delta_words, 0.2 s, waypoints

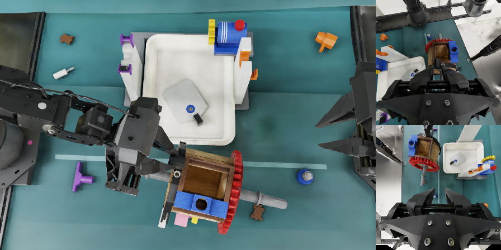R 223 531 151, -57 82 2, 4 0 100, 28. L -36 568 116, 73 66 -17, -24 1 -97, 17. Camera 785, -1 95 30, 100 1 0

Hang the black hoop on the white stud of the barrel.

R right 0 tipaway 0 open 1 L left 5 down 7 away 1 tipnear 1 tipright 3 close 14
